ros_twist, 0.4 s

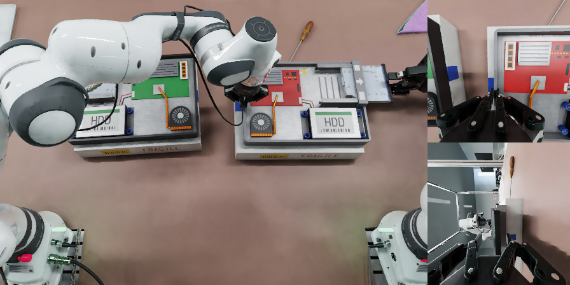R 459 -521 108, -1 100 -6, 0 -6 -100, 62. L 391 -71 100, 0 1 -100, 1 -100 -1, 8. Camera -95 19 1042, 35 0 -94, 0 -100 0

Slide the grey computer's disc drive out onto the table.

right_twist: {linear: {x: 0.000, y: 0.030, z: -0.001}, angular: {x: 0.11, y: 0.00, z: -0.01}}
right_gripper: {position: 0.062}
left_twist: {linear: {x: 0.000, y: 0.000, z: 0.000}, angular: {x: 0.00, y: 0.00, z: 0.00}}
left_gripper: {position: 0.000}
